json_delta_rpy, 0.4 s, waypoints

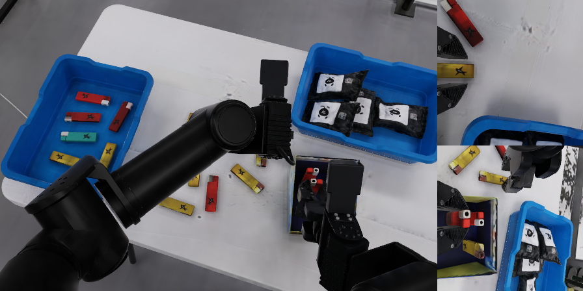R 457 -6 93, 69 18 -70, 25 -97 0, 23. L 561 122 41, 39 10 -92, 25 -97 0, 36. Camera 126 82 874, 42 14 -90, 31 -95 0

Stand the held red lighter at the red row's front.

{"right": {"position": {"x": 8.6, "y": 0.7, "z": -8.3}, "rotation": {"roll": -0.2, "pitch": -0.1, "yaw": 0.1}, "grip": 0.11}, "left": {"position": {"x": 3.7, "y": 2.0, "z": -9.8}, "rotation": {"roll": 0.1, "pitch": 0.0, "yaw": 0.0}, "grip": 0.35}}
